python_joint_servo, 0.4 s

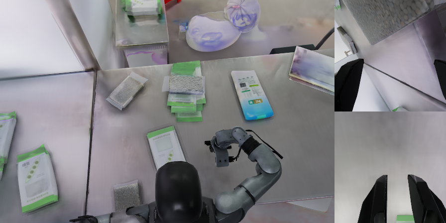R joints -82 -73 67 2 -21 -58 66, 255 -170 85, 5 3 -100, -1 100 3, 19. L joints 50 94 -68 -16 22 41 91, -13 286 50, 80 -19 -57, -45 45 -77, 69. Camera -17 29 1001, 46 0 -89, -5 -100 -2
right.servo_j([-1.428, -1.273, 1.178, 0.035, -0.363, -1.011, 1.145])
right.gripper.move(0.019)
left.servo_j([0.865, 1.641, -1.188, -0.273, 0.378, 0.716, 1.597])
left.gripper.move(0.069)

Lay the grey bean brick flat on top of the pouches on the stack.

right.gripper.move(0.020)
left.servo_j([0.986, 1.430, -1.019, -0.204, 0.397, 0.652, 1.604])
left.gripper.move(0.071)
